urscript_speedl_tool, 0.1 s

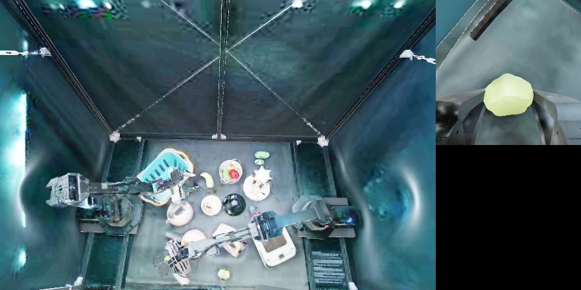R -195 1231 28, -56 80 -20, -54 -17 83, 46. L -88 1081 354, 89 36 28, -31 2 95, 55. Camera 1256, 2 89 45, 100 -2 0

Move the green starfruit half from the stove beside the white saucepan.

speedl(in_tool([-0.008, 0.004, 0.017, 0.00, 0.00, 0.00]), a=5) # right
rq_move(95) # right
speedl(in_tool([0.000, 0.000, 0.000, 0.00, 0.00, 0.00]), a=5) # left
rq_move(0) # left
